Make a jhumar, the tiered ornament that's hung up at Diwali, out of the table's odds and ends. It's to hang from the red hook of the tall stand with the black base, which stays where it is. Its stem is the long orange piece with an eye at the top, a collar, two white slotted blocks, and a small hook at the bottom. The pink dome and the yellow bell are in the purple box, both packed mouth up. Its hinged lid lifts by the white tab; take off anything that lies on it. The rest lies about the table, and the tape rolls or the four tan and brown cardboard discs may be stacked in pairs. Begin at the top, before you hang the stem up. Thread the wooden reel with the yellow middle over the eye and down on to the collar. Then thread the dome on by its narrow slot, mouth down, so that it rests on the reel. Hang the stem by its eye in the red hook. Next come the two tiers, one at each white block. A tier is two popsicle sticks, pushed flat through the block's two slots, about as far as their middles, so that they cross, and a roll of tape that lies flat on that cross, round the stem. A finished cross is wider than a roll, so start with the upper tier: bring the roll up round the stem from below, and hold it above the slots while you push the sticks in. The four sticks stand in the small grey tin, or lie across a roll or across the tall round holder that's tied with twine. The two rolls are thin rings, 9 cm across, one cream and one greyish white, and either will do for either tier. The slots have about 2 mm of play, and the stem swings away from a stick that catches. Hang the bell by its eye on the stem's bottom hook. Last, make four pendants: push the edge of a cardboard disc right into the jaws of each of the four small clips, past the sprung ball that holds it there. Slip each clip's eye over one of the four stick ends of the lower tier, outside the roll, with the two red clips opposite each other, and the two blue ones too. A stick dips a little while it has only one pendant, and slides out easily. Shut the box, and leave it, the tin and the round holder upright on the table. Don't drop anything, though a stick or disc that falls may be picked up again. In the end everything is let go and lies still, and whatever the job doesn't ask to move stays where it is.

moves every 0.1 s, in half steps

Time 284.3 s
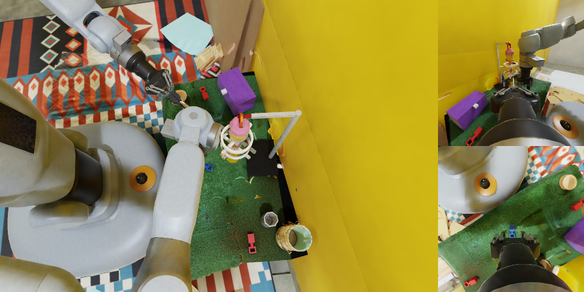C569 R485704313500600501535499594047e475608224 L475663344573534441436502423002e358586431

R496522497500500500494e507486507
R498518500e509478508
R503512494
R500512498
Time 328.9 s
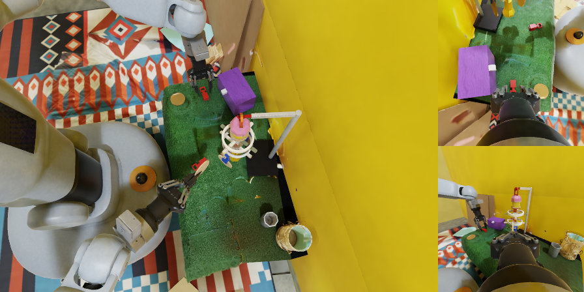C569 R488664297562534571575499434002e420604163 L486709384509597475405500468045e394616423

hold
hold
L500500500500500500464
L500500500500500500464
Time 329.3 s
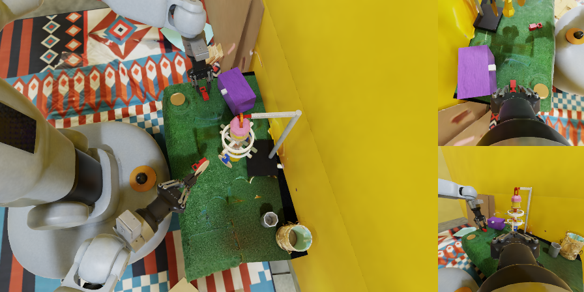C569 R488664297562534571575499434002e420604163 L486709384509597475405500468027e394616423

L500500500500500500475
L500500500500500500490
L500500500500500500490
L500500500500500500490
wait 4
L500486500
L500472500
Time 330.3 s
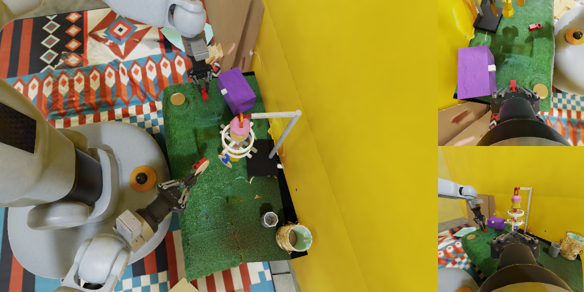C569 R488664297562534571575499434002e420604163 L486708384508597475405500468020e393616424

L502444500503504494490
L502424498506508491490
L502418490516526476490
L501422482524544464490
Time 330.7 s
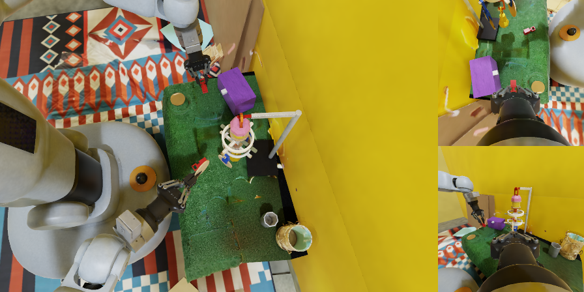C569 R488664297562534571575499434002e420604163 L487694384517597483403514481020e388610427

L493424468527550460490
L491428466527550460490
L490434452527550460490
L489442443527548460490
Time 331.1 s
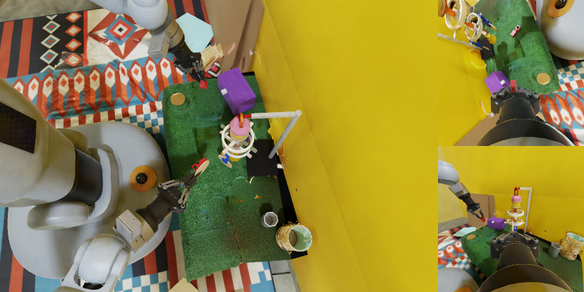C569 R488664297562534571575499434002e420604163 L487679378543590492412543521020e378601430

L487446433525550462490
L487448433527550462490
L488450427527548462490
L487454421524548464490
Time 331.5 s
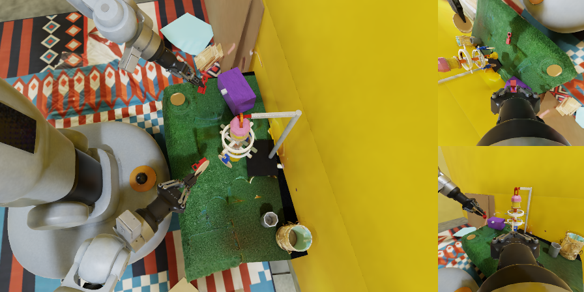C569 R488664297562534571575499434002e420604163 L487668365565575490443557559020e371596431

L488456417526548464490
L490458417527548462490
L489462409524548464490
L489468411526546464490
